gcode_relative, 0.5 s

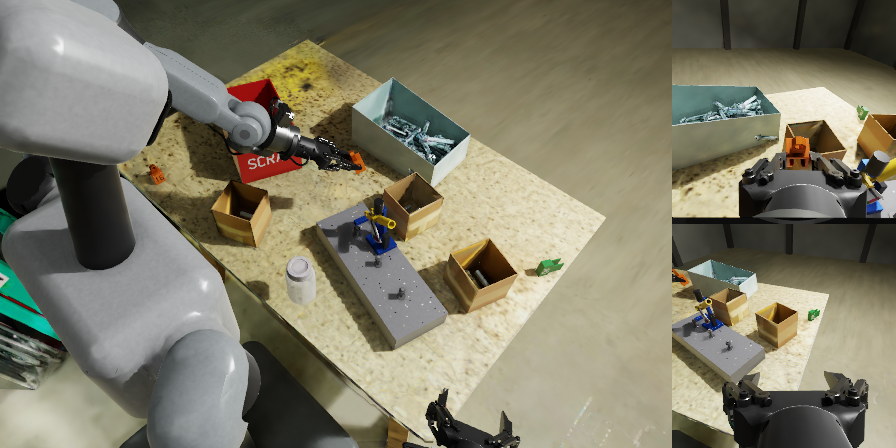R 291 -454 246, 75 30 -58, 38 -92 1, 89. L 581 87 192, 71 -49 -51, -49 -86 15, 30. Camera -48 -480 1045, 43 44 -79, 71 -70 0

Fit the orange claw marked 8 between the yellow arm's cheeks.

T2 G91 G1 X-68.3 Y-22.6 Z-70.5 A12.0 B9.5 C6.1 S0.0
